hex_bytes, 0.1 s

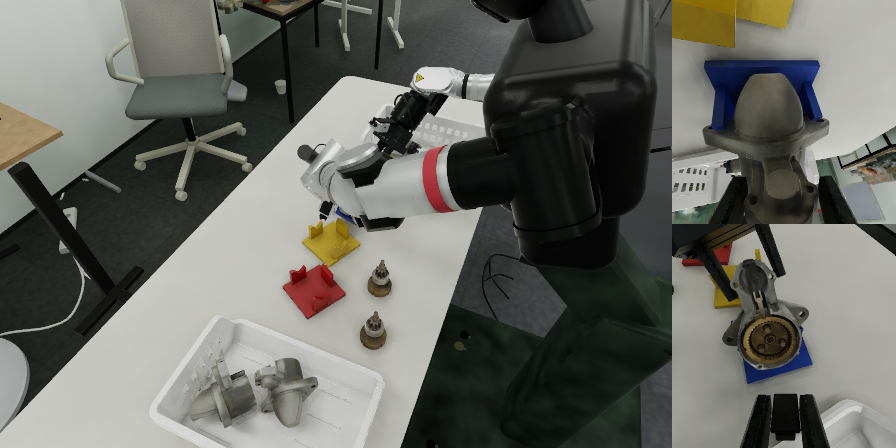R 128 779 1001, -55 73 -40, -59 0 81, 20. L 35 786 886, 23 75 62, -85 -16 50, 52. Camera 913, 0 73 68, 100 0 0

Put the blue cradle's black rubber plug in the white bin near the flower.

7608177AB7AA7E6854E9A800800800800800800E21
